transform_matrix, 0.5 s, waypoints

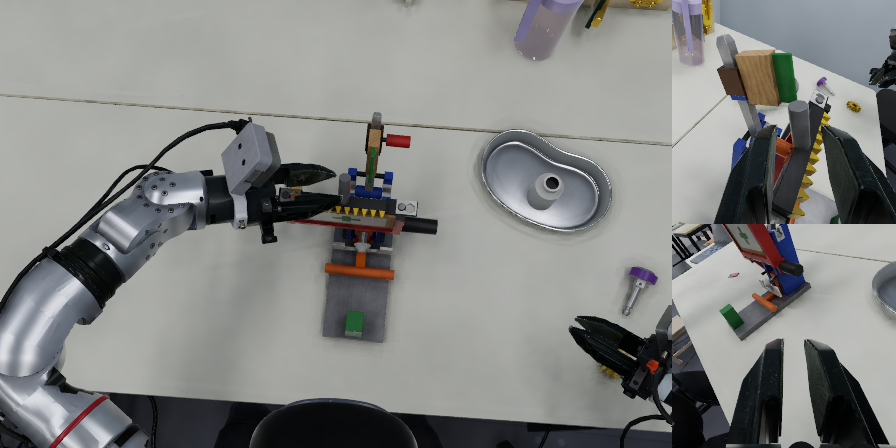R 204 -261 128, 53 81 -24, 72 -58 -38, 14. L 326 22 204, 24 -95 -22, -92 -29 25, 28. Camera 68 2 925, 29 1 -96, 5 -100 0
right matrix: 0.449 0.719 0.531 0.204 -0.031 -0.581 0.813 -0.261 0.893 -0.382 -0.239 0.128; gripper: 0.014
left matrix: 0.306 -0.921 0.240 0.326 -0.144 -0.293 -0.945 0.022 0.941 0.255 -0.222 0.204; gripper: 0.028

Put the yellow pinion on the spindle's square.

right matrix: 0.461 0.708 0.534 0.178 0.230 -0.677 0.699 -0.320 0.857 -0.199 -0.476 0.085; gripper: 0.047
left matrix: 0.346 -0.894 0.283 0.310 -0.075 -0.327 -0.942 0.067 0.935 0.305 -0.180 0.223
